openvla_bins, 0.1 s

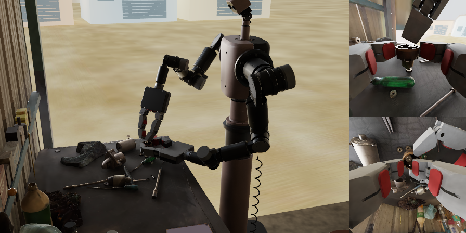R -152 114 1880, -26 97 2, 78 22 -59, 27. L -148 139 1884, -77 -16 62, 64 -27 72, 26. Base. Camera 856, 0 -94 -34

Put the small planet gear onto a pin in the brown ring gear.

128 123 126 128 128 128 93 128 128 128 128 128 128 5 128 128 128
